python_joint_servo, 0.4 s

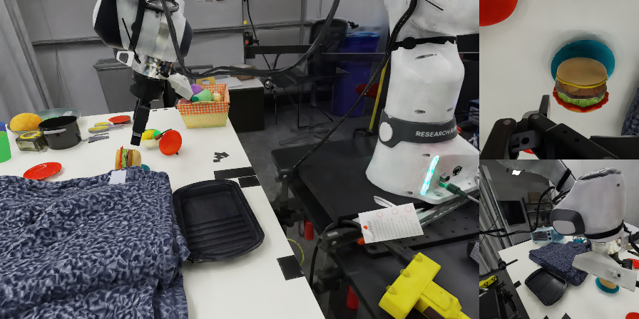R joints -11 29 -17 -122 64 159 -86, 542 -304 107, 38 2 -93, -4 100 1, 88. Camera 416 467 416, -16 -87 -46, -98 20 -5
arm.servo_j([-0.195, 0.507, -0.301, -2.123, 1.124, 2.776, -1.501])
arm.gripper.move(0.088)

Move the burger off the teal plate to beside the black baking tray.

arm.servo_j([-0.235, 0.670, -0.238, -1.993, 1.205, 2.807, -1.559])
